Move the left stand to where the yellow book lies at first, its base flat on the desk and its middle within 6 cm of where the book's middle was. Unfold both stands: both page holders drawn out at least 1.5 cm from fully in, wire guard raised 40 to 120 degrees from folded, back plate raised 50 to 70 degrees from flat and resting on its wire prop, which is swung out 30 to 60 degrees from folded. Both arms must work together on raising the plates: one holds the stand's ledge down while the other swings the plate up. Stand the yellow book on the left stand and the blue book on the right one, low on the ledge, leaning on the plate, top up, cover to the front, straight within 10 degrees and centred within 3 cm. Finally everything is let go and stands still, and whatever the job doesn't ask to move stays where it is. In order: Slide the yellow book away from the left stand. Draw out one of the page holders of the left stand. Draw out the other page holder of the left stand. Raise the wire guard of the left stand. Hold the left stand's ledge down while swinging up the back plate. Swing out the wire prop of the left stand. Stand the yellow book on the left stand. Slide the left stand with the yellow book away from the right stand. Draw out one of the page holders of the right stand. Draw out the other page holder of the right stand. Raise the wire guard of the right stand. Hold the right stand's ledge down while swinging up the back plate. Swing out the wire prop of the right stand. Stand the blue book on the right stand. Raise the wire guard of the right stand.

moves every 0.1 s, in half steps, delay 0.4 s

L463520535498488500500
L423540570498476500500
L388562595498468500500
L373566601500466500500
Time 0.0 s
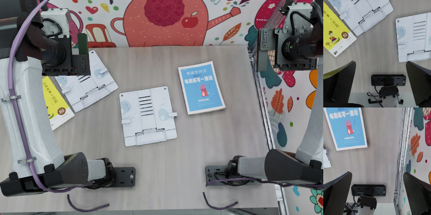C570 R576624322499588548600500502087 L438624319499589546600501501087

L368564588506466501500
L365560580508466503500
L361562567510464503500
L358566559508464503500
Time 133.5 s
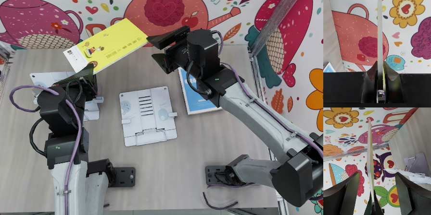C570 R492629346444532577518595474060 L447629326488524596485404522006

R477488523
R479484521
R479484521
R481486522
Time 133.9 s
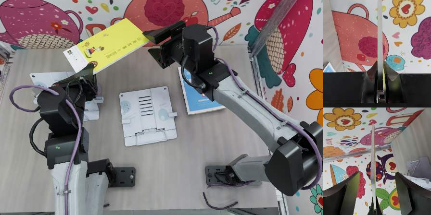C570 R489630350444530577517595475060 L447629326488524596485404522006

R479490521
R484488516
R486486512
R489484509
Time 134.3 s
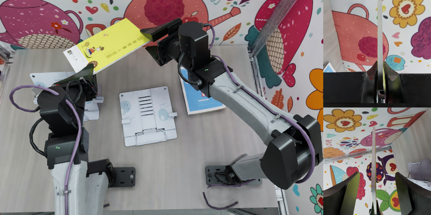C570 R487630353443529577517596476060 L447629326488524596485404522006

R489484509
R489486507
R489488507
R493492505
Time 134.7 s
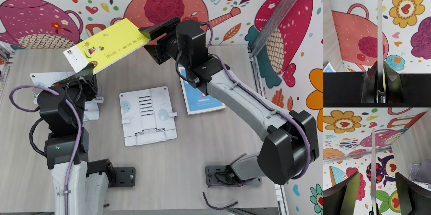C570 R486630354443530577517596476060 L447628326488524596485404522006

R497496506
R501498504
hold
hold
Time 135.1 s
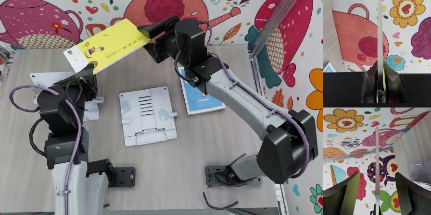C570 R485629354443528577517596477060 L447629326488525596484404523006

hold
R500500500500500500460
R500500500500500500460
R500500500500500500460
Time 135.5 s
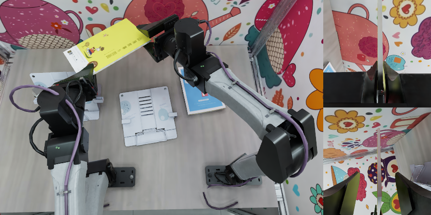C570 R485628355443528578516596477060 L447629326488525596484404523006

R500500500500500500479
R500500500500500500488
R500500500500500500494
R500500500500500500494
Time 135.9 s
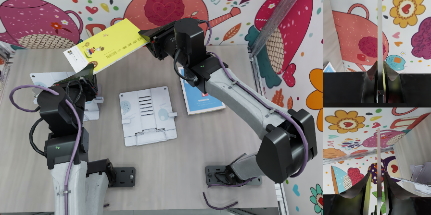C570 R485628355444528578516596477016 L447629326488525596484404523006

R500500500500500500494
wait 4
L500502500500500502535
L500502500500500502535
L500502500500500502526
R500494498 L498506500
R501492496 L498506500
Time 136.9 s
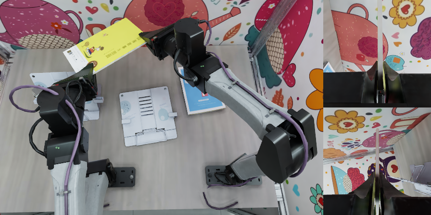C570 R485629355444528578517596478007 L447628326488524596484404522014

R501492496 L498506500
R500494498 L498506500
R500494498 L498506500
R500494498 L498506500
R500494498 L498506500
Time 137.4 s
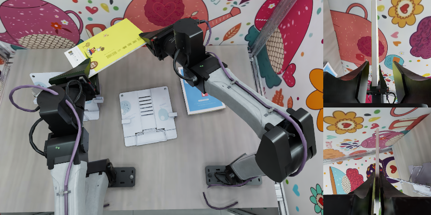C570 R485629355444529578518596477007 L447628326488524596484404522040

R500494498 L498506500
R500494498 L500506500
R500494498 L500506500
R500494498 L500506500
R500494498 L500506500
R500494498 L500506500
R500494498 L500504500
R500494498 L500504500
R500494498 L500504500
R500494498 L500504500
R500494498 L505494452498500500494
R500494498 L511484407498502500494
R500494498 L485488407481494507500
R500494498 L457502433459488516500
R500494498 L416530482428482522500
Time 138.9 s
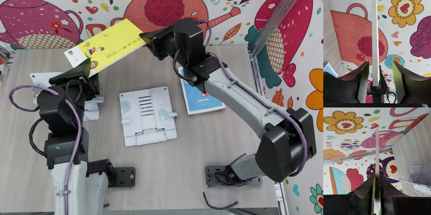C570 R485630355444529578517596477007 L448628326488524596485404522038

R500496498 L390566505408482525500
R500496500 L371590500394488519500
L364598479393492515500
R462476501511482491494 L366594451398500506500
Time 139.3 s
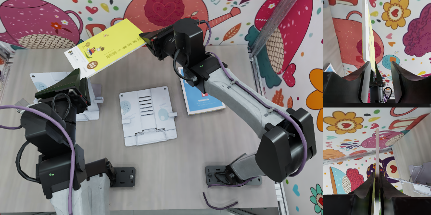C570 R485630355444529578517596477007 L439620314475528593490404527035

R423456503523466483494 L376596432403506498500
R391444503535450479494 L385598411409512489500
R373472500538442471494 L397600401414514480500
R376520495535442465494 L409606388421518471500
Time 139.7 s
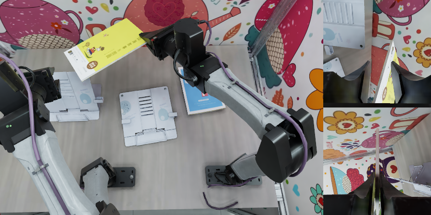C570 R485628355444529578518596477007 L414633319464568564491429570035

R378540495536444461494 L420604380426520463500
R382548489540444463494 L446590385439520461500
R385546486545444466494 L464574398451520463500
R392554481549446469494 L488554413463518464500
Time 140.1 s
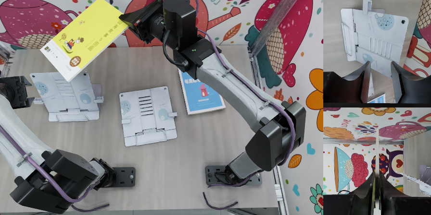C570 R468610356428514568524597505007 L391647308470590533488463592035

R394562479551446471494 L499542423470516468500
R396576475552446475494 L502538430472514468500
R398586476554448477494 L504538430474512468500
R403600472555450480494 L512526445478508473500
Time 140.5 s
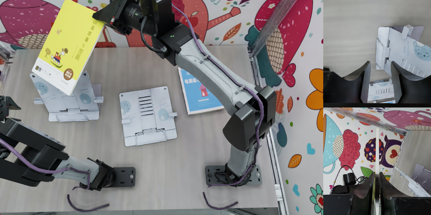C570 R450607354414509550530589535007 L378661295485598513491486599035

R407602471559450484494 L522514459483506477500
R419598470556454488494 L530502472487504480500
R429590474553458493494 L529498478488502482500
R442580480547466497494 L529498478488500482500
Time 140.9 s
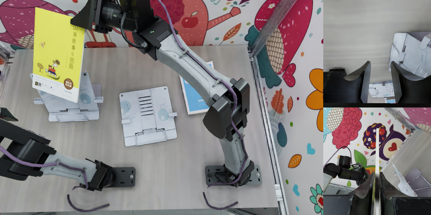C570 R436610349405505530523574563007 L373667288493600506495494600035

R452572485542470500494 L529500478488500482500
R455572488538474501494 L529502480490500484500
R457572490536476501494 L525502481492498487500
R466570495526482500494 L520500487493498489500
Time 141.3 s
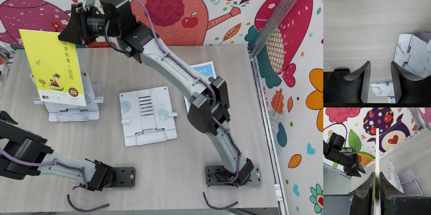C570 R425618343401504510511557582007 L373667287494600504497495600035

R475564503517488496494 L514500490495498491500
R483560508511492495494 L509500495
R484556512508496497494
R486562512505496495494
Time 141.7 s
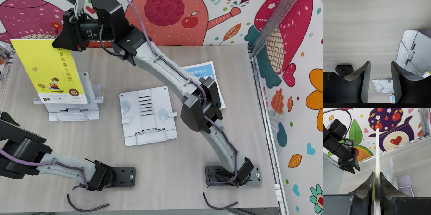C570 R421620340400501500500544590007 L376667285500600501497499600035

R486566514503498494494
R486562512501498494494
R491546509
R497524504
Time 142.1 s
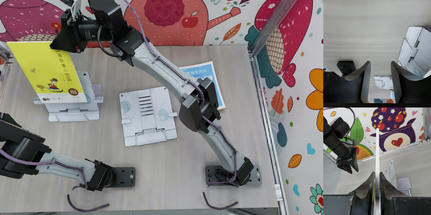C570 R420620339400499498498540592007 L377667284502600499496501600035

R500504500
hold
hold
hold
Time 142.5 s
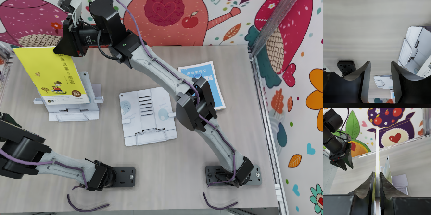C570 R418628340400502497498540592007 L377667284502600499496501600035

hold
hold
R502496498
R502496498
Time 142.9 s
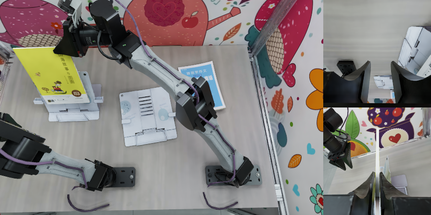C570 R418628341400502497498539592007 L377667284502600499496501600035

R502494500
R502490500
R502488498
R502488498
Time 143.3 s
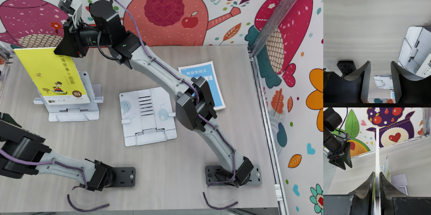C570 R418629341400503497498540592007 L377667284502600499496501600035

R501512496499498504494
R497536493497498508494
R497552492495498507494
R500538488495498509494
R500492488500498512494
R500476488504498515494
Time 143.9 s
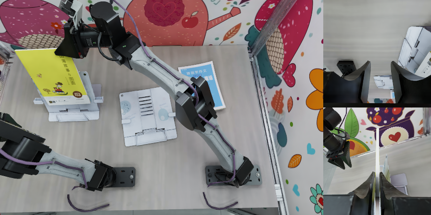C570 R418634341400503496498540591007 L377667284502600499496501600035

R500476488504498513494
R500488488501498508494
R501490490499498506494
R501488494497500506494
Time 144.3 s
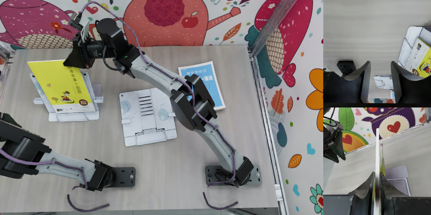C570 R418644340400502496498544590007 L377667284502600499496501600035

R501488494
R501494496
R500498498
hold
